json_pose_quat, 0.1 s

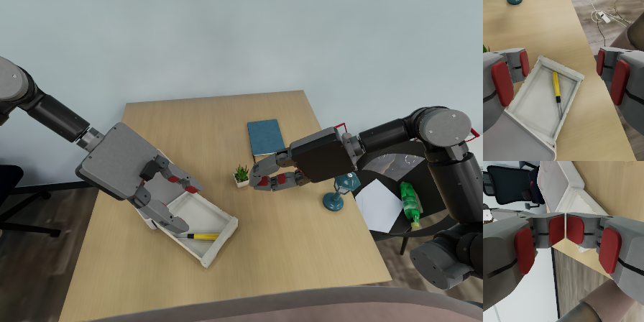R 428 -77 250, 12 81 -57, -8 -56 -82, 5. L 371 96 246, -24 -60 -76, -95 30 6, 105. Base. Head -7 51. Camera 77 -9 802, 61 -7 -79, -12 -99 0
{"right": {"position": [0.428, -0.077, 0.250], "rotation": [0.463, -0.884, 0.063, -0.033], "gripper": 0.005}, "left": {"position": [0.371, 0.096, 0.246], "rotation": [0.296, 0.565, -0.749, 0.180], "gripper": 0.105}, "base": [0.000, 0.000, 0.000], "head": [-0.120, 0.899]}

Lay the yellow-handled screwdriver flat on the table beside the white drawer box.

{"right": {"rotation": [0.463, -0.884, 0.063, -0.034]}, "left": {"rotation": [0.296, 0.564, -0.749, 0.180], "gripper": 0.104}, "base": [0.001, -0.001, 0.000]}
